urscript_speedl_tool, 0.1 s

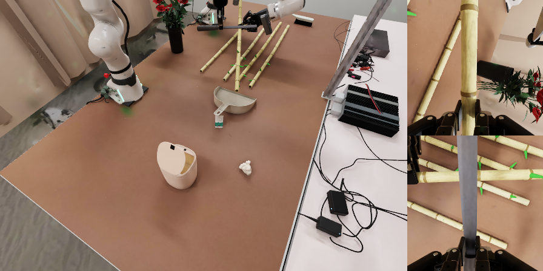R 84 520 1159, 7 99 9, -13 10 -99, 17. L 209 574 1260, -87 46 18, -48 -87 -13, 20. Camera 770, -2 79 61, 100 3 0

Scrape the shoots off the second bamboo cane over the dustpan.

speedl(in_tool([-0.007, -0.051, 0.029, -0.02, 0.06, 0.03]), a=5) # right
rq_move(254) # right
speedl(in_tool([0.004, 0.003, 0.000, -0.06, 0.01, 0.03]), a=5) # left
rq_move(254) # left
